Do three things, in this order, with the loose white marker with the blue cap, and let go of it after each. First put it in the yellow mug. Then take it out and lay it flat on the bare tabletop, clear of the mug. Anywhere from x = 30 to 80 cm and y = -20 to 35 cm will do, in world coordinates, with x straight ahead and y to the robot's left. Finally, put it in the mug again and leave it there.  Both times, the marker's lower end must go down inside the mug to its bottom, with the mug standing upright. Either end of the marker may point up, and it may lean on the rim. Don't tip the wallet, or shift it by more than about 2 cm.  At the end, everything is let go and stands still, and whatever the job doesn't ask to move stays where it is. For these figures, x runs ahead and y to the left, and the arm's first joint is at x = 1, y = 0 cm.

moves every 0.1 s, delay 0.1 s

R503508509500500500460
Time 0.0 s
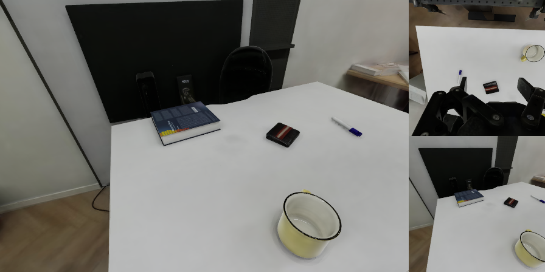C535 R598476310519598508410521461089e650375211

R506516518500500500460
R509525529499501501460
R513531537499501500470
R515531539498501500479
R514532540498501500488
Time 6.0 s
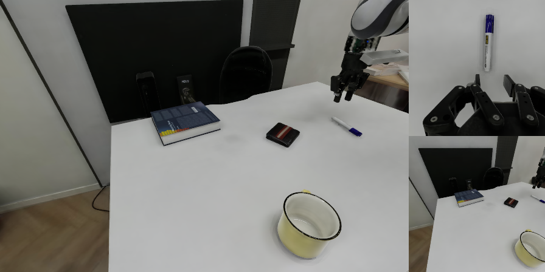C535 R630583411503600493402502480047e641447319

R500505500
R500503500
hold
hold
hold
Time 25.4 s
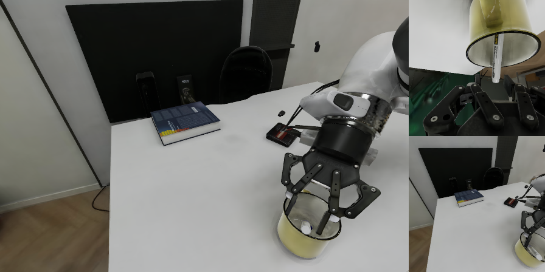C535 R535577286450566444574499432046e649453319

R507503497505498497500
R506503496504498498500
R505504496504498498500
R505504497504499498500
R505503498503499499500
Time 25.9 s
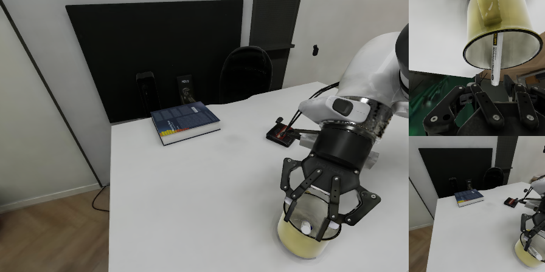C535 R534578284451567445574499433046e646453319

R505501499503499499500
R506501500503499499500
R506500501503499499500
R506500501503499499460
R505500500502499499460
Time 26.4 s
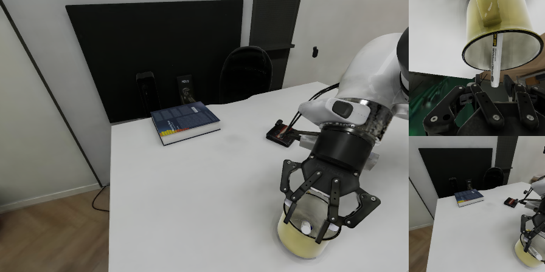C535 R535579284451568445574499433044e645452319

R505499499502499499460
R504498500501499499466
R503498500501499499475
R501499500501500500485
R500500500500500500486
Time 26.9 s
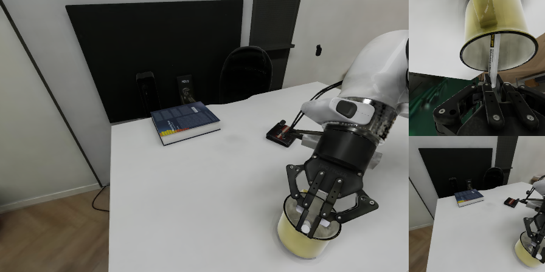C535 R536578284452569446574500433015e645451319

R500501499500500500486
R499501500
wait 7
R497488499
R496475498
R490458496503502496490
R487444495506503492490
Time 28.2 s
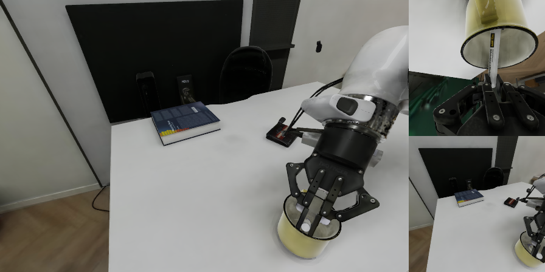C535 R534575284452570447574500432015e643446318

R487445506511505486490
R489452518514506481490
R494471533515507480490
R498486543516507480490
R503498544514507483490
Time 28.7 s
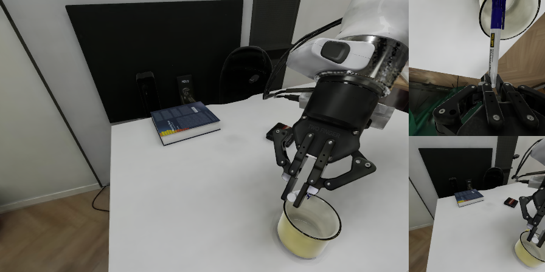C535 R527561289460582459569497428015e630427313

R504507547512507485490
R503513548510507485490
R503516546509507486490
R503518546508507485490
R502518545508507485490
